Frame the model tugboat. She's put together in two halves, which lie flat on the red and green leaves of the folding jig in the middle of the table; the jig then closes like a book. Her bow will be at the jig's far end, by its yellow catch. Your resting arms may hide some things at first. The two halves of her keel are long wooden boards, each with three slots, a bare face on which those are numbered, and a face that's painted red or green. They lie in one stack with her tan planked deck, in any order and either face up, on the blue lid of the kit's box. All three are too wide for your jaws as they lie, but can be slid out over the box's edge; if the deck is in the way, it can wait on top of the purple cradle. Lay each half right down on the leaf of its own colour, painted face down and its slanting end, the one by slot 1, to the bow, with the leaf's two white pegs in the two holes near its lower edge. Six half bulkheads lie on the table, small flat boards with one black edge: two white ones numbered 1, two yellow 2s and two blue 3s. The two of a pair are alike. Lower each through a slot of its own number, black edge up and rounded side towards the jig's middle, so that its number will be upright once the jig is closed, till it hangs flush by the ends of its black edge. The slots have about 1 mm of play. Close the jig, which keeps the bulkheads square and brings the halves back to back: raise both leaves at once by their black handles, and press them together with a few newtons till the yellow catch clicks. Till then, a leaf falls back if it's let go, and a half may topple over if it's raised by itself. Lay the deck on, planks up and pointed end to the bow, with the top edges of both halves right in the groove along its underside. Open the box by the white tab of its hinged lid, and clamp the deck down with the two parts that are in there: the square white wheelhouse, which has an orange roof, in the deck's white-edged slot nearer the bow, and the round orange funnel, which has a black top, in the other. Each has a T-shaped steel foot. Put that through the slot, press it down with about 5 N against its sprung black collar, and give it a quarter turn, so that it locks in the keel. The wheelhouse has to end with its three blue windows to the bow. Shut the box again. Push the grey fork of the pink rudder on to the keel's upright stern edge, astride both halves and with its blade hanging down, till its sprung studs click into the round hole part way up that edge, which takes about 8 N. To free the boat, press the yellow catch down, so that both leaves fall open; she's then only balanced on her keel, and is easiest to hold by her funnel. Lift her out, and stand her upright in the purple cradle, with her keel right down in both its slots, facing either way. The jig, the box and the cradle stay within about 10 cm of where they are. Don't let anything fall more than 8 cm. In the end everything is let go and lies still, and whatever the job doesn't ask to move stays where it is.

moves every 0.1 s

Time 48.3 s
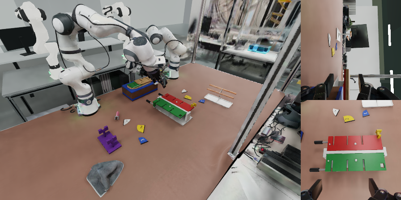C535 R517616460532589532569501428084e387522479 L512661600581500442500400500047e508561620

R497499501
R497499501
R497500500
R497500500
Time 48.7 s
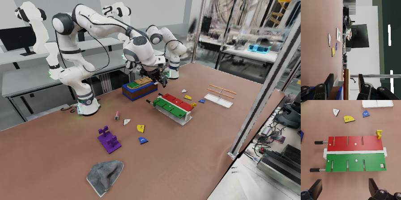C535 R517615461532589532570500428084e387522479 L512661600581500442500400500047e508561620

R497501500
R497502500
R497502500
R498502500
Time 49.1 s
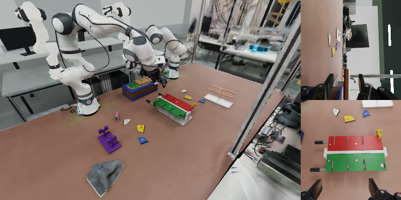C535 R516616461532589532570501428084e386522479 L512661600581500442500400500047e508561620

hold
hold
hold
hold
